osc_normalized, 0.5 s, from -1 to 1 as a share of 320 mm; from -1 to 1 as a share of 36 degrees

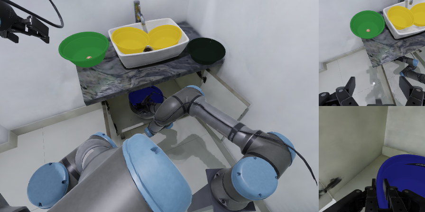R 680 124 453, 48 74 -47, 85 -53 4, 18. L 374 369 1237, 49 1 -87, 0 -100 -1, 88. Camera -108 4 1555, 58 -4 -82, -4 -100 3

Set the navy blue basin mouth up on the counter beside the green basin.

[-0.007, -0.002, 0.069, -0.003, 0.003, -0.061, 1.00, 0.000, 0.000, 0.000, 0.000, 0.000, 0.000, -1.00]
